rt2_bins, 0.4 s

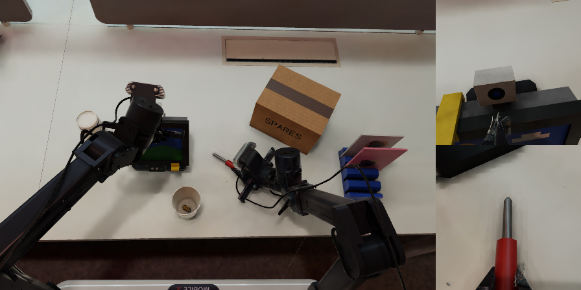R 361 -123 14, 46 68 -57, 82 -57 -1, 16. L 411 92 206, 69 -10 -72, -15 -99 -1, 0. Camera 8 -11 957, 41 -6 -91, -2 -100 6

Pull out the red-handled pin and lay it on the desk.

0 128 128 127 127 129 128 255 107 128 122 127 117 128 255
